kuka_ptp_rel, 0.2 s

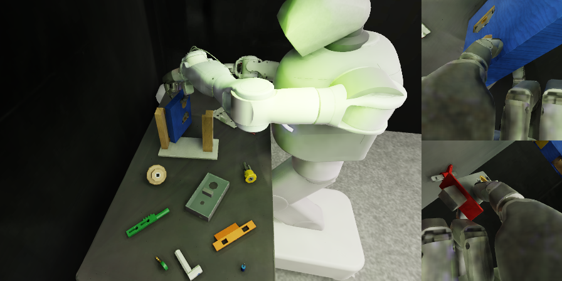R joints -14 -23 106 114 -113 9 -24, 421 -369 116, 62 35 -71, -48 88 1, 17, tips -48 -79 196, -46 -103 196, -29 -73 101, -9 -76 96, 11 -84 87. L joints 98 -4 -10 63 -91 34 -23, 549 -110 203, 14 13 -98, 93 -37 8, 26, tips -44 79 195, -45 115 195, -23 80 98, -2 81 92, 15 86 84. Camera 364 727 826, 4 -70 -72, -100 -5 0

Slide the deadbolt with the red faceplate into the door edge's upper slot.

R: PTP_REL {A1 0.87, A2 -1.15, A3 -0.47, A4 -0.34, A5 0.89, A6 1.37, A7 1.67}
R: GRIP(0.0)
L: GRIP(0.0)
